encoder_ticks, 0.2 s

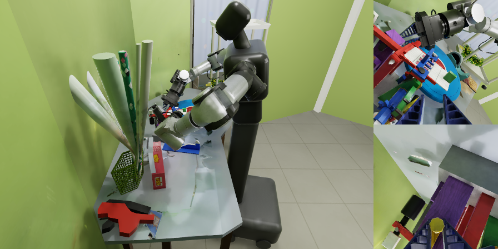R joints -46 -52 54 -85 -111 30 -10, 450 -47 127, 34 72 -61, -86 -2 -50, 15. L joints -50 88 -82 -99 13 -52 1, 326 152 251, 20 -95 -23, -66 -30 69, 24. Camera 58 1124 886, 17 -81 -57, -98 -20 0
1527,1461,2663,1085,789,2394,1939,15,1478,3047,1115,919,2195,1459,2057,24

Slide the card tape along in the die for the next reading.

1527,1461,2663,1085,789,2394,1939,0,1401,3019,1085,840,2103,1565,2046,24
